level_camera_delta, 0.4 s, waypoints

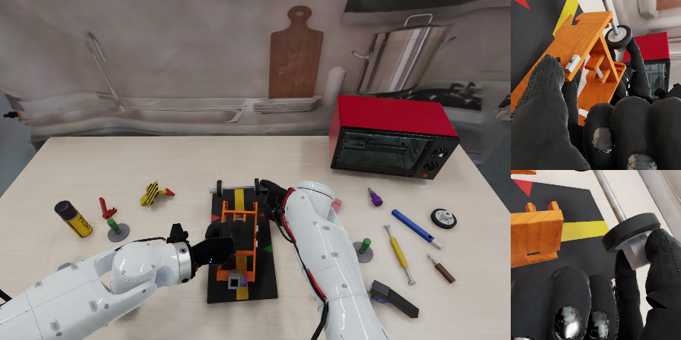R 13 608 503, -48 -12 87, 11 -99 -7, 18, tips -2 -141 190, 4 -169 185, -4 -127 90, 6 -125 86, 10 -127 69. L -93 622 352, -12 64 76, 98 -4 19, 2, tips -10 154 183, -12 156 173, -11 134 94, -1 132 79, 10 126 67. Camera 699, -1 73 68, 100 2 0

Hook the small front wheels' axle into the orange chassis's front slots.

R499500505497499499482t499500500i500499500 L501499511501494497498t499501500i500501501
